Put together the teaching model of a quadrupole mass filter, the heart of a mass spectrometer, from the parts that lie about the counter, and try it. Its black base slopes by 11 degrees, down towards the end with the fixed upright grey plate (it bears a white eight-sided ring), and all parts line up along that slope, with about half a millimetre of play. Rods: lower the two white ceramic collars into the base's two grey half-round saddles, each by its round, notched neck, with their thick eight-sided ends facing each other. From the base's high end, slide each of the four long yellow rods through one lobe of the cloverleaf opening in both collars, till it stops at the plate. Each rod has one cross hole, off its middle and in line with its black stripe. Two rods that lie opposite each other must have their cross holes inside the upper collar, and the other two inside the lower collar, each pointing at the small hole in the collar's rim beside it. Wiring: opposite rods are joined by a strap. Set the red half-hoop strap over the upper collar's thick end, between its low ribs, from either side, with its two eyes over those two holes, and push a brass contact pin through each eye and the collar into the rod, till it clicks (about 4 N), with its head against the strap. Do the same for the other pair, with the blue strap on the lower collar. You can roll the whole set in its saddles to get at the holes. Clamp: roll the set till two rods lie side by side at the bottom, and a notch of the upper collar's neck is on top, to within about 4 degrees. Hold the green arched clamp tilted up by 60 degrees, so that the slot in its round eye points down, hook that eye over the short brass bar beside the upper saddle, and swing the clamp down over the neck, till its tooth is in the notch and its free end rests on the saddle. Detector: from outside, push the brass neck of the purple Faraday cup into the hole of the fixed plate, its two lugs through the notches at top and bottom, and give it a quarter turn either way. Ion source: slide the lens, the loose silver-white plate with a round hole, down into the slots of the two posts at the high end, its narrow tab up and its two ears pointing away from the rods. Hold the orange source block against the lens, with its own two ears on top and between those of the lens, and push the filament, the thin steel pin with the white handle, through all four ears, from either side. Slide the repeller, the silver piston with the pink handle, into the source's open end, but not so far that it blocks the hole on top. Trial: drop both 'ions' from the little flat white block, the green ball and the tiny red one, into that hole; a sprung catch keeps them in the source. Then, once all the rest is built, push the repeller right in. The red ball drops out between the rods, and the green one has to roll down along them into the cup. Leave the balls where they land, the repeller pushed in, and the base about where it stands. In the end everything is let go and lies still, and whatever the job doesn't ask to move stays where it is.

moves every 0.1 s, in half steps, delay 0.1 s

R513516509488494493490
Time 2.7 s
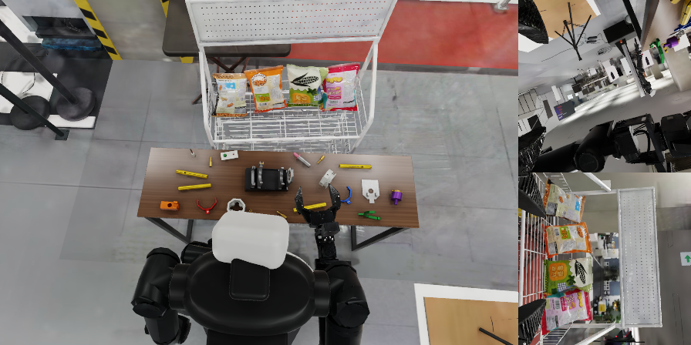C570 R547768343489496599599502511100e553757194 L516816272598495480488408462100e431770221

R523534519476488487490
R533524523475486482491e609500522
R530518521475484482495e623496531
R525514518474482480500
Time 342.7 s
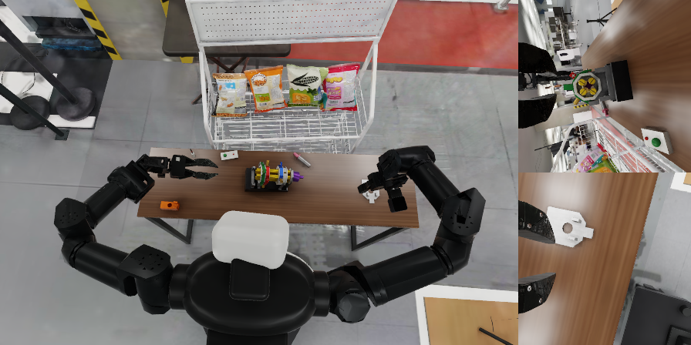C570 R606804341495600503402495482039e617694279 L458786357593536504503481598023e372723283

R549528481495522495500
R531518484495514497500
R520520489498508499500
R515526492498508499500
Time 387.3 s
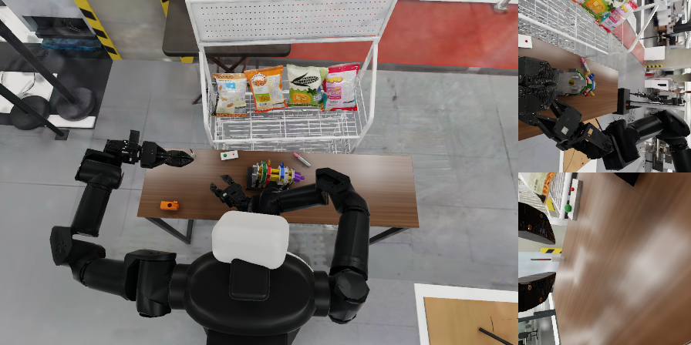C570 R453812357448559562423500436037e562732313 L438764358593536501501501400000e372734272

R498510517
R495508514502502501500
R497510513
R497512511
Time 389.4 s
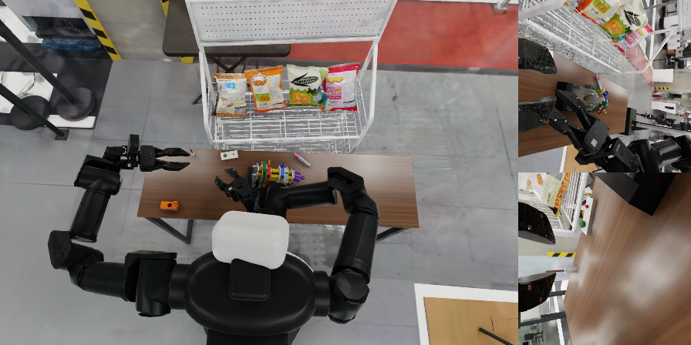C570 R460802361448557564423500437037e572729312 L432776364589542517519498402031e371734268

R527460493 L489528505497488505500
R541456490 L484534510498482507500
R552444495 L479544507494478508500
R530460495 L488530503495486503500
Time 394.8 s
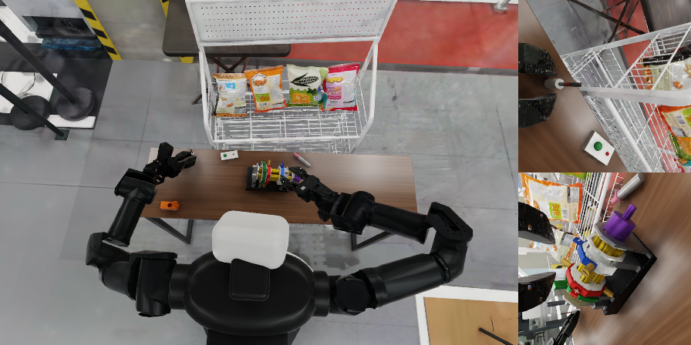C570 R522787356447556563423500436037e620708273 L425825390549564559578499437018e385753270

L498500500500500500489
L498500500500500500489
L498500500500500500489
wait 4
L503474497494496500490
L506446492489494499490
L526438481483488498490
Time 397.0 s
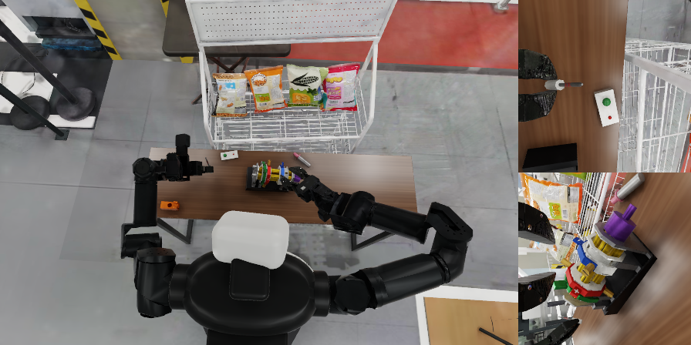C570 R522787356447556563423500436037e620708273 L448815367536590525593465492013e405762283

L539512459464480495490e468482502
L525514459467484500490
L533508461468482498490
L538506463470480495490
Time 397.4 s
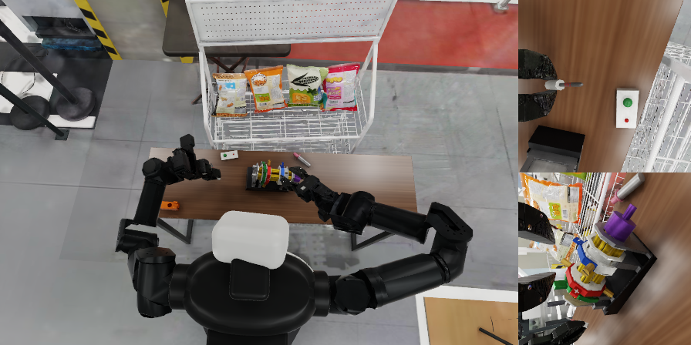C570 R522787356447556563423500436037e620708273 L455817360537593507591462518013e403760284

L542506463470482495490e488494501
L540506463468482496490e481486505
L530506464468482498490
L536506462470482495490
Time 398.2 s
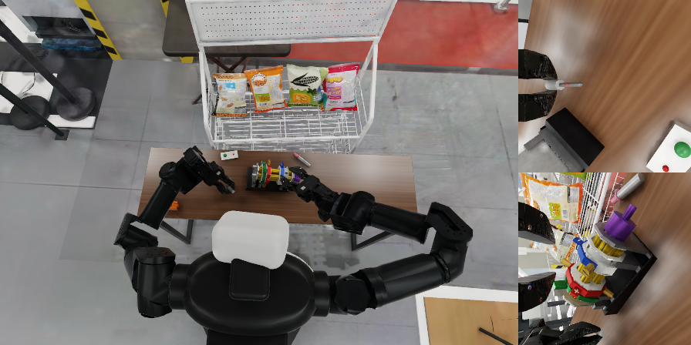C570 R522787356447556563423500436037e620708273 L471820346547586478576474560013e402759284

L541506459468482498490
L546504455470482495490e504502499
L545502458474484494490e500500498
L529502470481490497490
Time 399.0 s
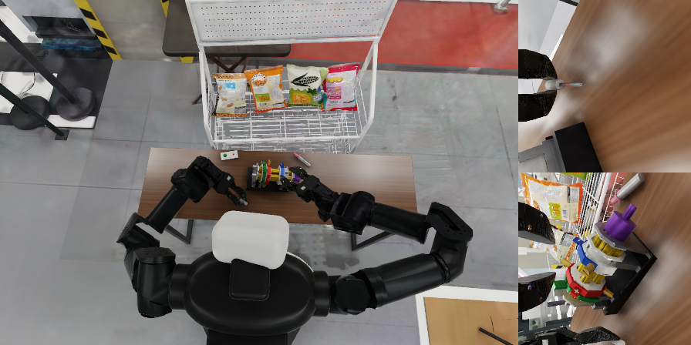C570 R522787356447556563423500436038e620708273 L483821333556574463560494580013e403761283

L517498485493496498490e494496501
L507500488496498499490
L510498491496498499490
L512498489494498500490
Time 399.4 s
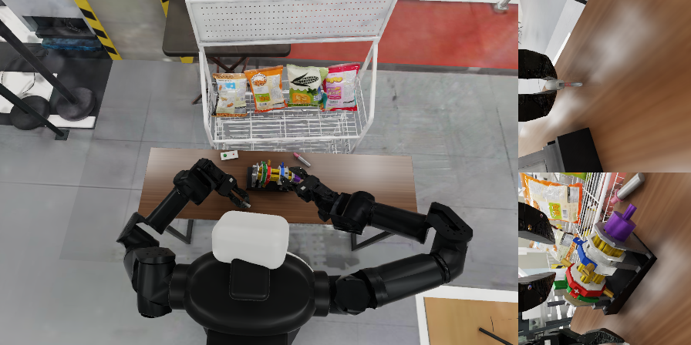C570 R522787356447556563423500436038e620708273 L486822331558572462558497582013e403761283

L514498488495498497490
L510498491
L505498495
L504496499
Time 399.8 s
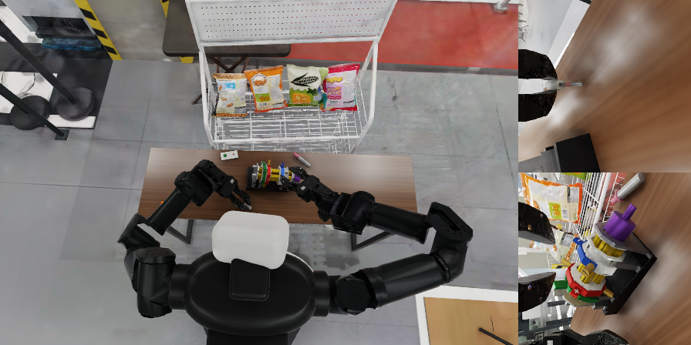C570 R522787356447556563423500436038e620708273 L487822329559571461557499582013e404761282

L502496500
L502496500
L502496500
L502496500
L502496500
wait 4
L502506500
L502512500
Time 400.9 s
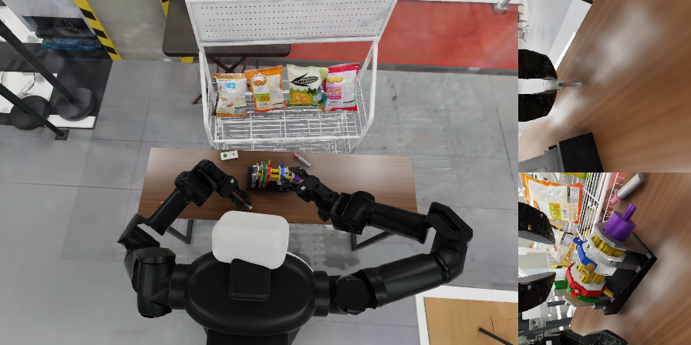C570 R522787356447556563423500436038e620708273 L488821329559570461557498582013e404761282

L502512500500502498490
L501514498
L500514500
L500512500
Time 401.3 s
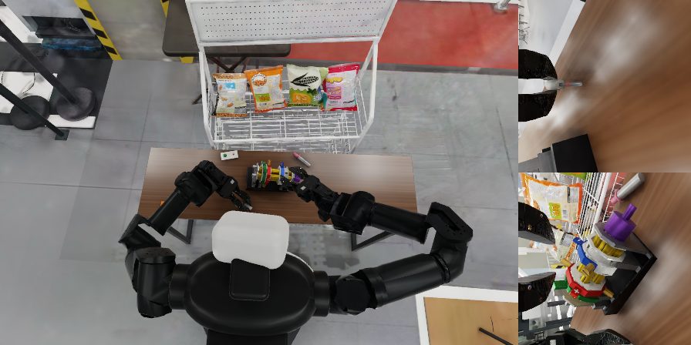C570 R522787356447556563423500436038e620708273 L488823329560570460557498582013e404762282

L500510500
L502508500
L502506500
L502506500
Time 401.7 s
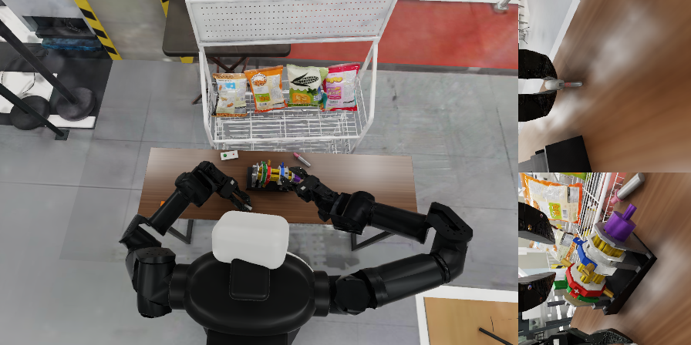C570 R522787356447556563423500436038e620708273 L488825329560570460557498582013e405762282

L502506501
L502504500
hold
hold
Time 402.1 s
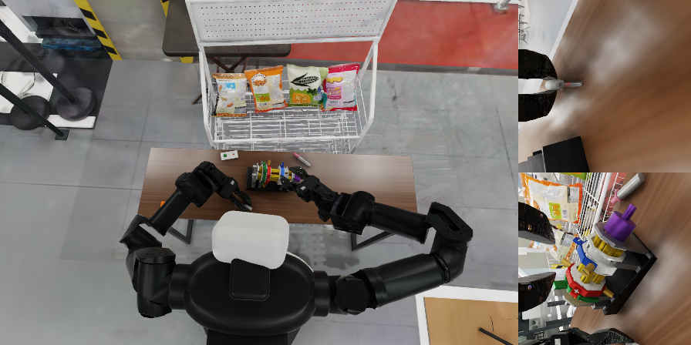C570 R522787356447556563423500436038e620708273 L488825329560570460557498582013e405762282

L500500502500500502514
L500500502500500502509
L502500500500500500507
L500500500
hold
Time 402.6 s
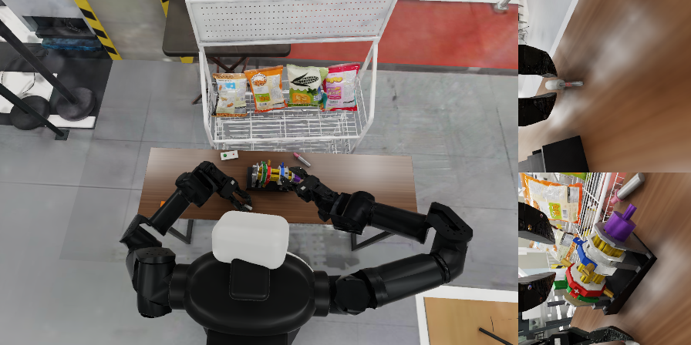C570 R522787356447556563423500436038e620708273 L488825329559570460557498582020e405762283

hold
hold
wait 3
R482500486495498495493 L483480513
R465500470491494490493 L465458523
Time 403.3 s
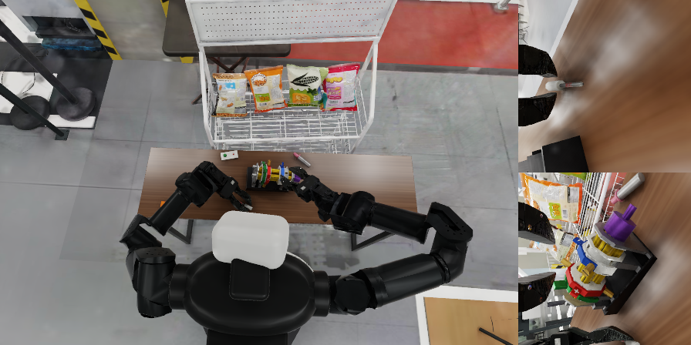C570 R523787355448558563423500436037e620708274 L487825329559570460557499582020e405762283

R462490472494492493494 L468462527
R459496469491492490500 L472466519510508498500
R450506457487490483500 L469462514515516494500
R448498459490488486500 L469466518514512497500
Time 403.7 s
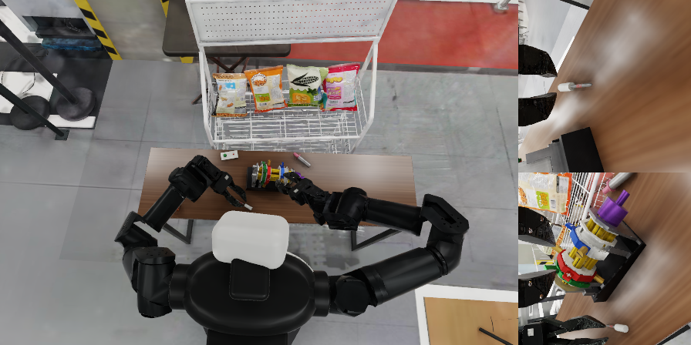C570 R516789349451567556425501434031e617706280 L481818333559570460561495579020e401759284

R453504460488488485500 L464472513516514496500
R449514455483486482500 L458472506521522495500
R460506471489488488500 L465482507516514498500
R468512479490490484500 L464488505516516496500
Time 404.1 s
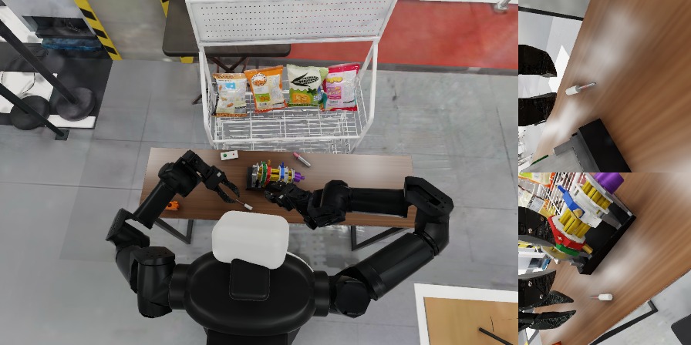C570 R505791339454578543432501427031e607702294 L473811335556573462570483570020e396754285

R463526468484488477500 L459486502521524493500
R468512479490490486500 L464494505514514498500
R474520486490492486500 L468496502514514497500
R466536473484490479500 L463494499519522493500
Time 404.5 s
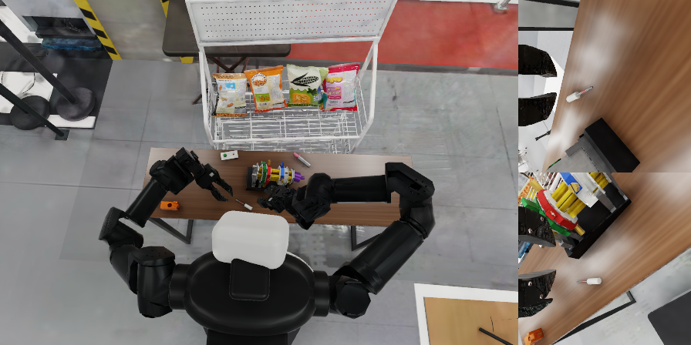C570 R500796333462587532437501422031e597700304 L468809335555575463578471556020e392751286

R469524483490492486500 L466496503512514497500
R477532491491492488500 L470496503512512497500
R476552486485490483500 L467494500517520494500
R475550484487492483500 L468496504514516497500
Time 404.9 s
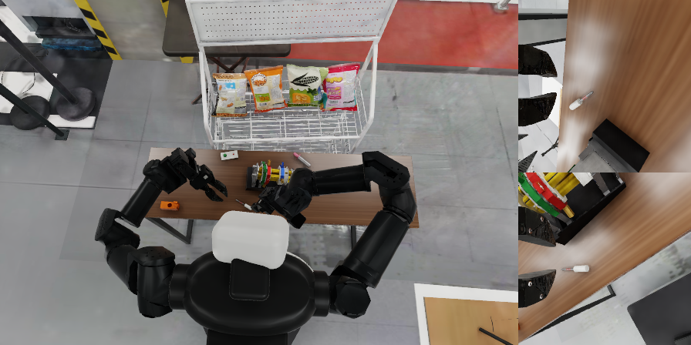C570 R494802330469592523442501418031e585700312 L462808335553577466582463543020e390750285

R483554496490494486500e433508527 L468496504514516497500
R486566502491494488500 L465496501517520494500
R493554504494496491500 L468500502514514497500
R499524502 L468500502516516496500
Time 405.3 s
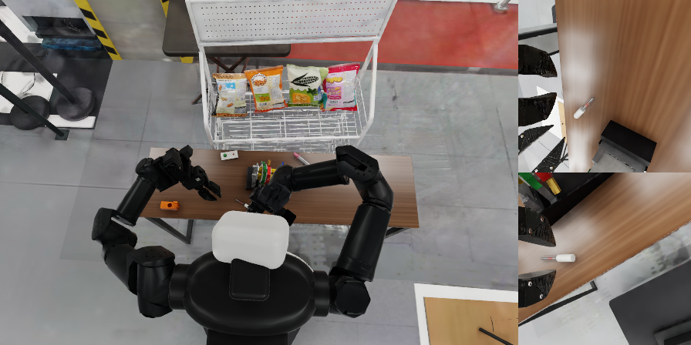C570 R490813328477596514446500416031e572702318 L456808335552579468585455528020e388747286

R500504502 L461498502521524493500e480462519
L455500501523524492500e476458520
L447500503524524498500
L455500501525526494500
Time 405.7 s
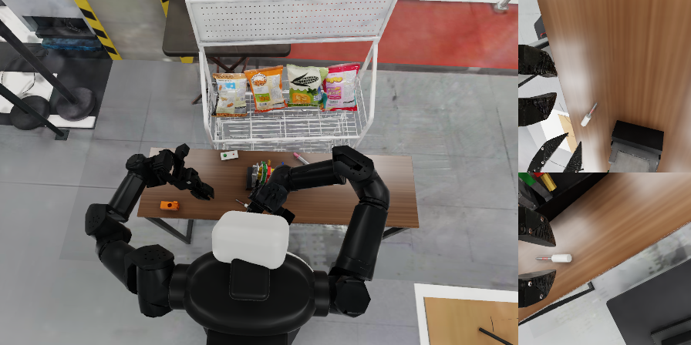C570 R490815328478596514447500415031e570703318 L449807334551581472585448505020e386742289

L459498502525526492500
Re504512499 L462500504525524492500e453410516
Re506514499 L449496503528528495500e443404504
L440496501531534492500e443414486
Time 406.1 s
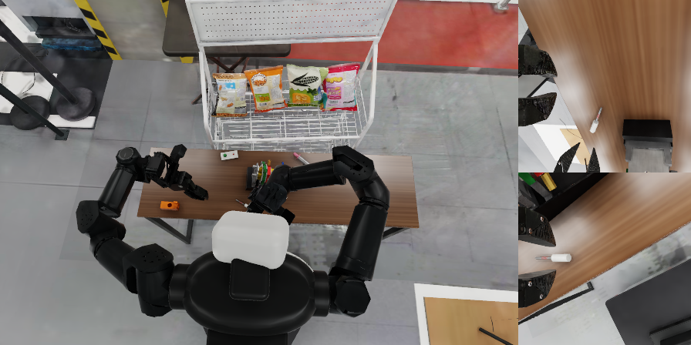C570 R490815328478597514447500415031e570704318 L444808334552582476582444485020e383736290

L429498497535540491500e442430467
L425496498539542490500e440434451
L423494497540546488500e437432440
L424490492542550487500e440430433
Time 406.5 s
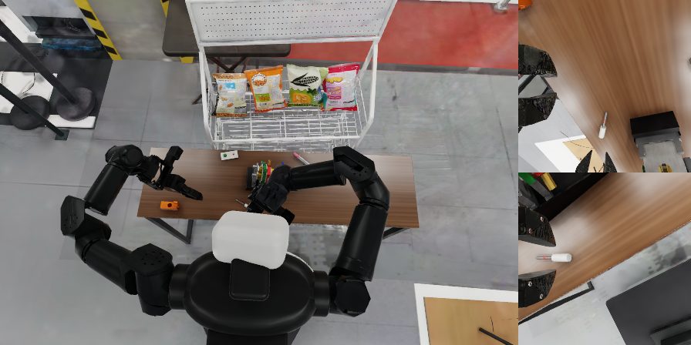C570 R490815328478597514447500415031e571705318 L437809335552583482576445466020e375727287

L428490485540552488500e445434429
L434492475537550491500e454440431
L442502467527542493500e466452439
L449510472521530495500
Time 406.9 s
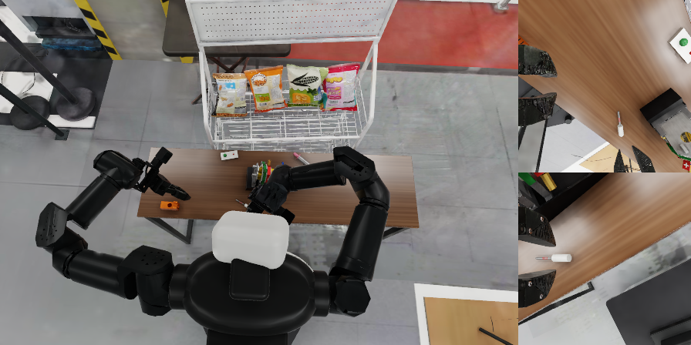C570 R490815328478597514447500415031e571705318 L426807336555583489557453432020e367717276

Re504512499 L454512483521526495500
Re505514497 L452510483521526495500
L450512484521526493500
L445514485521526495500
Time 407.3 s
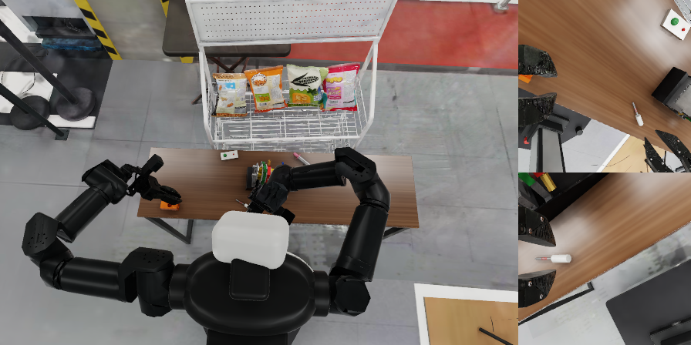C570 R490815328478597514447500415031e571707318 L418808334558581492538464415020e363711268

L445514485521524495500
L445514487521524495500
L441516486521524495500
L443516488519524495500
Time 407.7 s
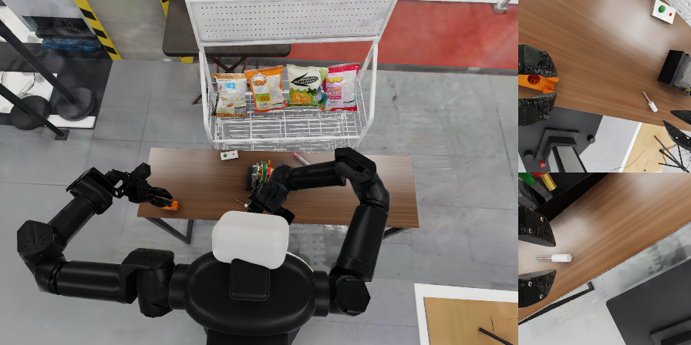C570 R490815328478597514447500415031e572707318 L408809333561579495518480404020e362709265

L445516487517520496500
L461514491513514495500
L467514492508510498500
L476512494508510498500
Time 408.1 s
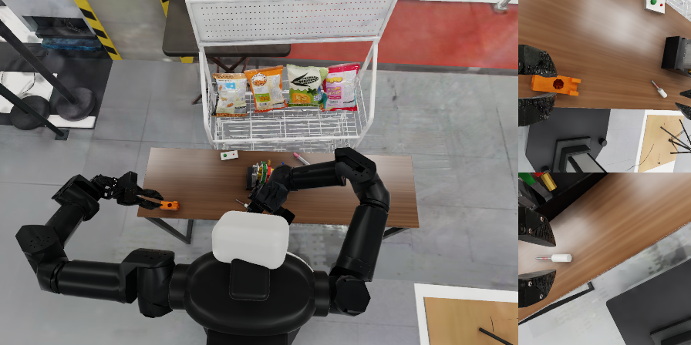C570 R490815328478597514447500415031e572707318 L399811332563577496505492400020e363711265

L480510495506508499500
L482510494504506499500
Re503512497 L487506497504506499500
Re503512497 L486506495504506499500
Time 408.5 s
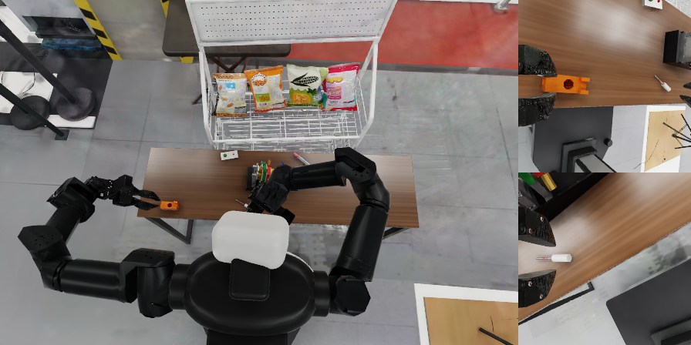C570 R490815328478597514447500415031e572707318 L395812331564577497499496400020e364714266

L486506495504506499500
L484508496504506499500
L491506498
L498504499
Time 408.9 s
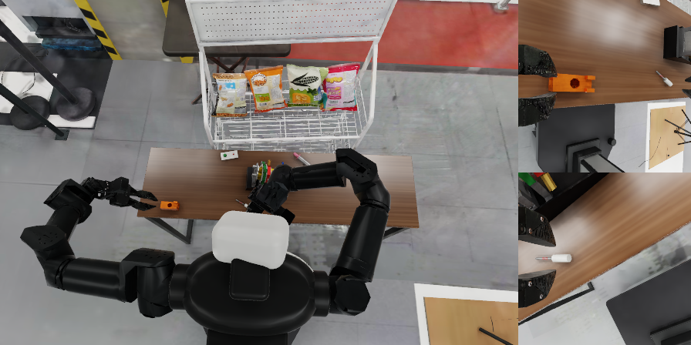C570 R490815328478597514447500415031e572708317 L393813331565576497495500400020e364717267

hold
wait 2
R497518503
R493532506
R494534501498500499500
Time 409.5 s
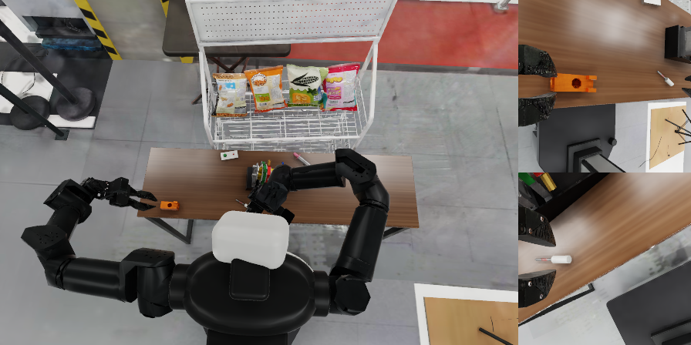C570 R489817329478596514447500415031e571709317 L392813331565576497495500400020e364717268

R494526501
R495522503
R496520501
R496518499
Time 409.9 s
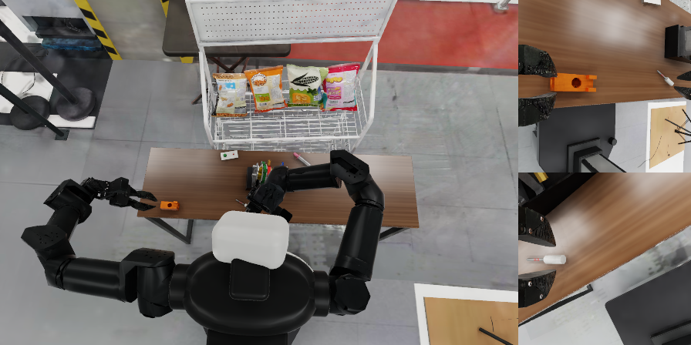C570 R488823330478597513447500415031e569712318 L393813331565576496495500400020e364717268

R496512499
R498512499
R496514501e499520496
R496514499e499522496
